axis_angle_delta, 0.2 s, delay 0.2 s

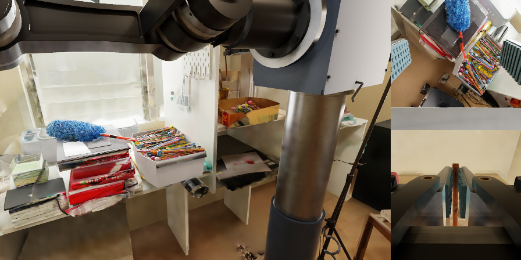R 681 -292 514, 97 -21 -14, -21 -98 2, 6. L 297 493 616, 55 -2 -84, 50 -79 34, 84. Camera -302 599 517, 78 -54 -33, -57 -82 0

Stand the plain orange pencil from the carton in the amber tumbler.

right position: -0.1 0.0 -1.7; rotation: -0.26 -0.17 0.95 0.3; gripper: 0.2
left position: 0.0 0.0 0.0; rotation: 0.79 0.61 -0.06 0.1
